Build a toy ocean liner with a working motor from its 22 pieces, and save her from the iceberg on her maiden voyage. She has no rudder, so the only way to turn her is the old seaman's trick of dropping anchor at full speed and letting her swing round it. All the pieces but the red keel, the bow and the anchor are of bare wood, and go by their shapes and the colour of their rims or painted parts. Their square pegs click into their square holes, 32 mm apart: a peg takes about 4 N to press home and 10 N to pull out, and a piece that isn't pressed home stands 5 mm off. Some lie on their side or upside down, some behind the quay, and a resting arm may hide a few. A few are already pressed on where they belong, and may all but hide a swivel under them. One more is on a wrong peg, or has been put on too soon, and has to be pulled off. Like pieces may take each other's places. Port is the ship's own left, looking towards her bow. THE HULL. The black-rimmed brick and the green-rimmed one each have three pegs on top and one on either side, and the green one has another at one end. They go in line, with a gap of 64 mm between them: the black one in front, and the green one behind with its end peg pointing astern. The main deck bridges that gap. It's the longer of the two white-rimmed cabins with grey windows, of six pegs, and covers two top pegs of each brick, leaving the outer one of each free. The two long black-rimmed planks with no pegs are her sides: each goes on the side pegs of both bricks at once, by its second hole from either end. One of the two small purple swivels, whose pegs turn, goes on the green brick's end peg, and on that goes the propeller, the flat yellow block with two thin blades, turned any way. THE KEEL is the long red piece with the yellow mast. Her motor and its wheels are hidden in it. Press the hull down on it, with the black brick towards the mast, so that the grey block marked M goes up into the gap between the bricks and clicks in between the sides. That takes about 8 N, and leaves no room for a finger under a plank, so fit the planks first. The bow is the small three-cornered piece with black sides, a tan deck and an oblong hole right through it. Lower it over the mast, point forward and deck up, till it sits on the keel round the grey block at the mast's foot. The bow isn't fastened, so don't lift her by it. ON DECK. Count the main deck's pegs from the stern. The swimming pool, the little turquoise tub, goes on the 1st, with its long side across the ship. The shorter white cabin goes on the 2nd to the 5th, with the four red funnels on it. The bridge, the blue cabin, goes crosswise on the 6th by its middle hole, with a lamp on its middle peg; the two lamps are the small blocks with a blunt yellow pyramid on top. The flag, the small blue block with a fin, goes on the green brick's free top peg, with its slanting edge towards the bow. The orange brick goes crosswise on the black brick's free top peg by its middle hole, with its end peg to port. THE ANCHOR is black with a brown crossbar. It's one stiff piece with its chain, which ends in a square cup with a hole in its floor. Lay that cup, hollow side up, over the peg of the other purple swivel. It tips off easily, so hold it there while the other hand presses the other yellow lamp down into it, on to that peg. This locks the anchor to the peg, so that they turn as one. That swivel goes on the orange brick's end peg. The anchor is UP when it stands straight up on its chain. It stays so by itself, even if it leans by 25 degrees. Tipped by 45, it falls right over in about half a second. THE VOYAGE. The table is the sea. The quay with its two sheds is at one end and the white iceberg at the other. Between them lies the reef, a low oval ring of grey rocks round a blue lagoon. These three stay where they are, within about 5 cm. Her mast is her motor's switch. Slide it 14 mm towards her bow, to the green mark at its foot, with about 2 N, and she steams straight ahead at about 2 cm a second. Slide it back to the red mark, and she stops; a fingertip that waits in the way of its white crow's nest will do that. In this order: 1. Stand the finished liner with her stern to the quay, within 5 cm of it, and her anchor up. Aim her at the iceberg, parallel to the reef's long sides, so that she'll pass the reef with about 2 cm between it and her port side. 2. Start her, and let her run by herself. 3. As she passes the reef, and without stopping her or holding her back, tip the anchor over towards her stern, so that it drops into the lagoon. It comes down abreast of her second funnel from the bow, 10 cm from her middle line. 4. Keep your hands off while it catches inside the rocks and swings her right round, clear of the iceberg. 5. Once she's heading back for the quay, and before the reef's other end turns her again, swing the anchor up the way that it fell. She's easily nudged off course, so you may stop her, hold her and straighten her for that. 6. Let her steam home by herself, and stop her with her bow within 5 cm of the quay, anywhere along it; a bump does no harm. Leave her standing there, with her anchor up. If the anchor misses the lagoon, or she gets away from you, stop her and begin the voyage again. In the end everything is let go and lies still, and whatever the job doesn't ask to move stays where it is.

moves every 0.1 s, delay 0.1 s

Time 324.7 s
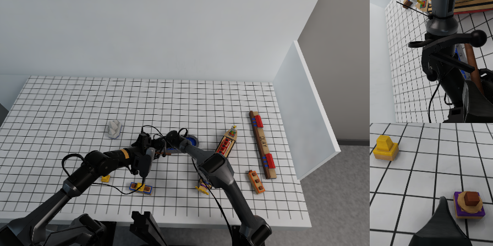C557 R446740364413549496495500600055 L481692338561565546475570433009

L509515478505511501492
L508511482504509500492
L507507486504506499492
L506504490503504499492
L505502492503503498492
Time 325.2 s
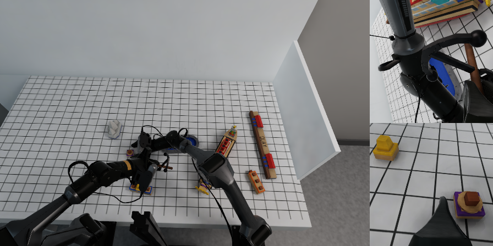C557 R446740364413549496495500600055 L483701330563567540464571439009

L503501495503503498492
L502500496503502498492
L503498496502502498492
L503498496502501498492
L504498495502502498492
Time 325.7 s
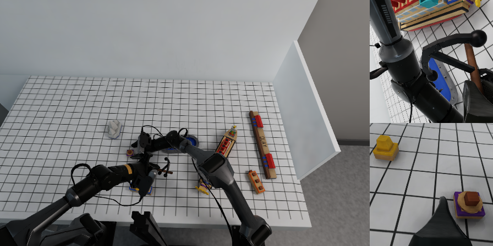C557 R446740364413549496495500600055 L483705328563567538460571442009

L504497496502501497492
L503494498502501497492
L503492500502500497492
L503491500501500497492
L503491500501499496492
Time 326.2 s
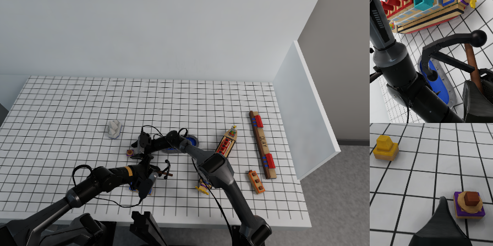C557 R446740364413549496495500600055 L483706327563568538458571443009

L503491500501499496492
L503491500501499496492
L503491500501499496492
L503491500501499496492
L503491500501499497492
L502493500
L502495500
L501495501
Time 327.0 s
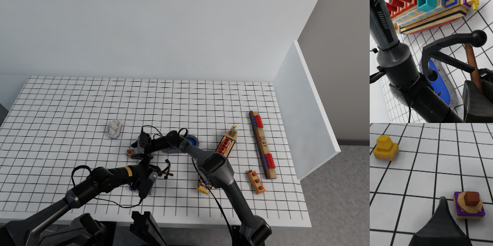C557 R446740364413549496495500600055 L483705327564566538460571442009

L501495501
L501495501
L501495501
L501495501
L501495501
L501495501
L501496501
L500496502
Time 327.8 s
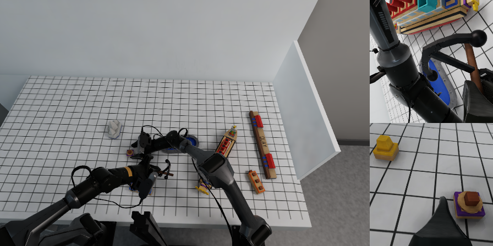C557 R446740364413549496495500600055 L484705327565566538461571442009

R506489501500500500476 L500502500
R512478502499501500476 L499508498502502500492
R521468503499501500488 L499508498
R527465505 L500505499
R531466505499502500500
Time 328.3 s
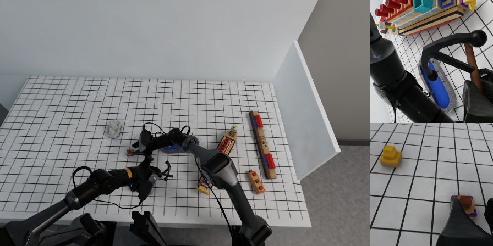C557 R451731365413549496496500600032 L483707326565566538459572444009

R523478503
R523480500
R526479498
R532474497499501499500
R525480499
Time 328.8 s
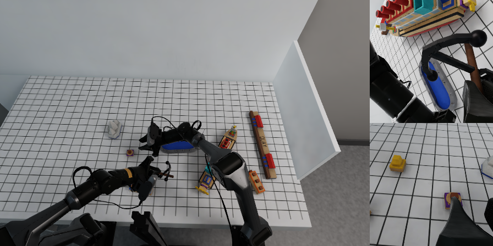C557 R461720364412548497497501600032 L484707326566565538459573445009

R526480497499502499500
R528480494
R534477492498502499500
R526483495
R526484492498502499500
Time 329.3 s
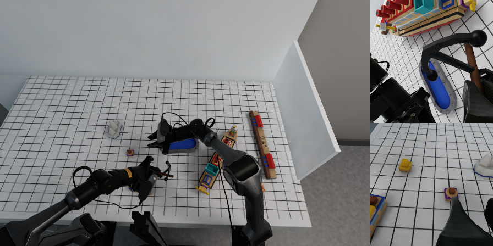C557 R472709362412548499500501600032 L484707326565565538460573444009

R529485488498502498500
R534482485498502498500
R526486489
R526488487499502498500
R528489482498502498500
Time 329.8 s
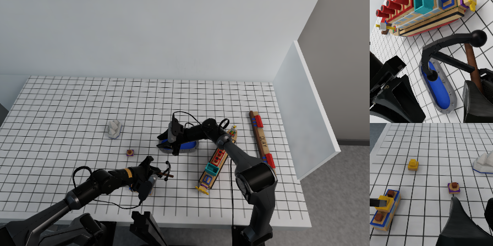C557 R482702356413549501502502600032 L484707326565565538460573444009

R533487478498502498500
R525491484
R524494482498501499500
R526496477497502498500
R530495471497502498500
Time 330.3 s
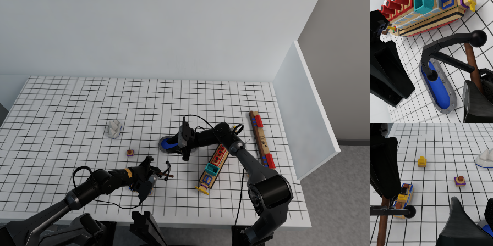C557 R493697347413550501504504600032 L484707326565565538460573444009

R522496478498501498500
R519501476497501498500
R518506471496501498500
R519507468496501498500
R514506475497500499500
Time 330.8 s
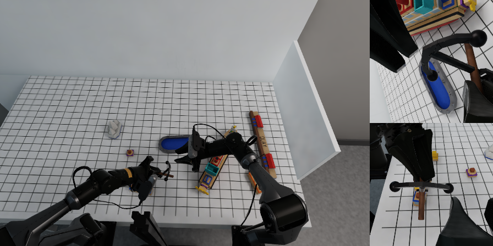C557 R501696335414551501505507600032 L484707326565565538460573444009

R507509481497500499500
R501512485497499499500
R498513486497499499500
R496511489
R496509492
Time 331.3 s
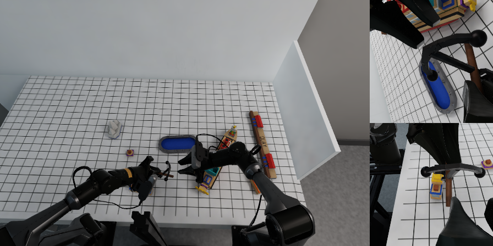C557 R502699327414552497503512599032 L484707326565565538460573444009

R497506497
R496505500
R494505502
R493506503
R492507503
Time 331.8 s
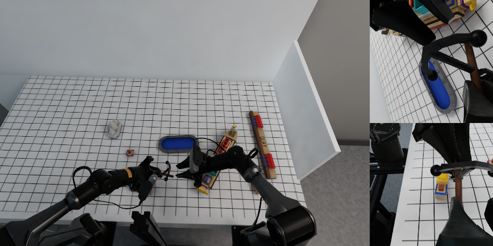C557 R500701325414551497503511599032 L484707326565565538460573444009

R494507503
R496507504
R498507504
R499507504
R499507504
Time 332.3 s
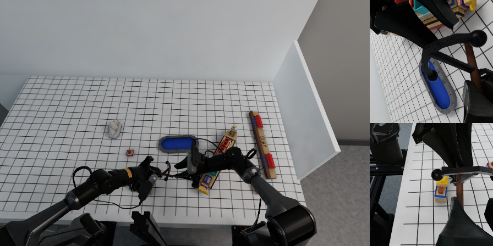C557 R499701325414551498503510599032 L484707326565565538460573444009

R499506504
R499506504
R499506504
R499506504
R499506504
R499505503
R500503502
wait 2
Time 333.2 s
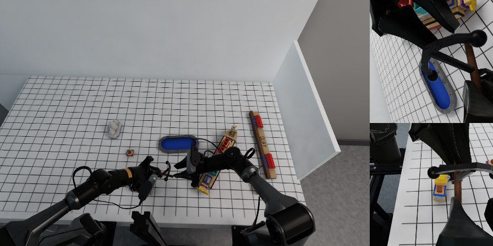C557 R499702326414552498504511599032 L484707326565565538460573444009

hold
R494505500
R487509498500500501500
R483512498
R481512499
R482510500
R484509500
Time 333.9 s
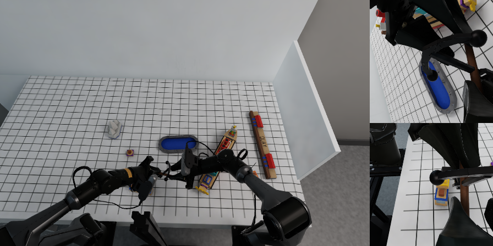C557 R493706325414551498504511599032 L484707326565565538460573444009

R487507500
R489505500
R493503501
R496501501
R498499501501500501469
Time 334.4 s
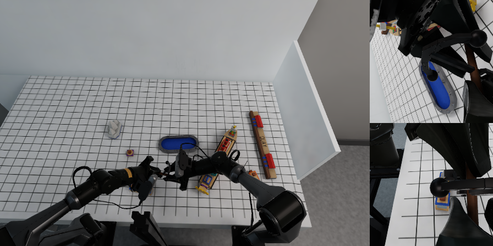C557 R489710325414551498505512599032 L484707326565565538460573444009

R499498501501500501469
R499498500501500500483
R500499500501500500492
R500499501500500500493
R500499501501500500493
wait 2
L500500500499500500522
L500500500499500500522
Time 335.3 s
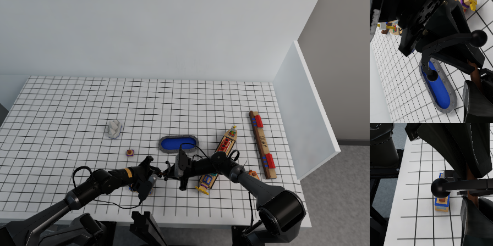C557 R488709325414551498504510599008 L483707327565565538460573444014

L500500499500500500515
hold
hold
hold
hold
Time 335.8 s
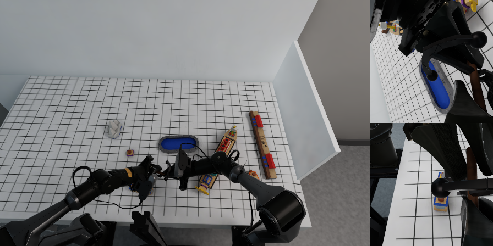C557 R488709325414551499504510599008 L484707327566565538461572443029

hold
hold
L494493496
L488487492
L488489492
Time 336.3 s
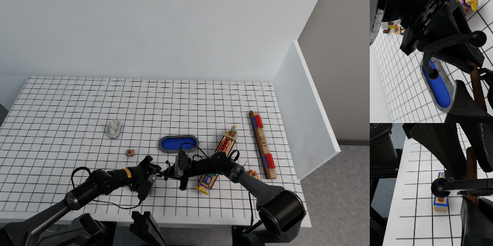C557 R488709325414551499504510599008 L482705326566565539461573445029

L488489492
L490488494
L490487494
L491489494
L493491495
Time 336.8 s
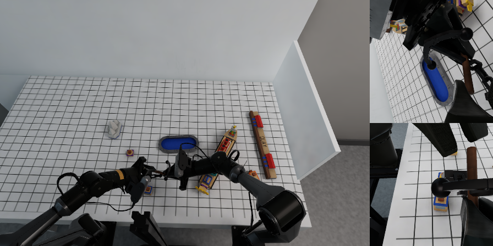C557 R488709325414551499504510599008 L478701323566565539461573444029

L494492496
L494492496
L494491496
L495491495
L498493496
